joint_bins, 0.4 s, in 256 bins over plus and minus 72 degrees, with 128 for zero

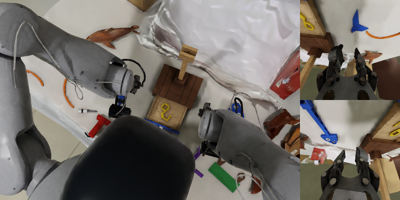R joints 43 -82 -61 -110 -107 -26 -2, 422 -86 91, 35 11 -93, -32 95 -1, 31. L joints -45 -61 63 -124 83 -35 -14, 357 209 96, 26 4 -97, -31 95 -5, 31. Camera 122 -30 1221, 19 12 -97, 54 -84 0

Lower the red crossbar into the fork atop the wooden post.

122 129 113 153 114 153 82 63 128 128 128 128 128 128 128 69
